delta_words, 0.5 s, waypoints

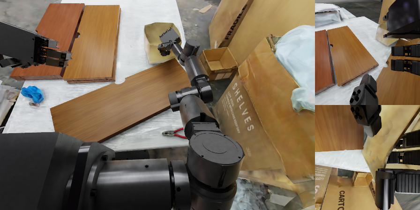R 94 626 728, 24 96 15, -12 18 -98, 18, tips -61 -76 128, -61 -98 123, -37 -115 122, -6 -89 61. L -420 407 413, -15 84 53, 98 5 21, 49, tips -58 81 129, -65 136 125, -43 162 129, -11 105 33. Camera 758, 2 90 44, 100 -2 0

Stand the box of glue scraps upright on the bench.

R right 0 tipaway 0 close 18t499493493i501504496m506519479r500500501 L right 1 down 2 near 3 tipaway 0 open 3t500500500i500499500m500499500r500500500
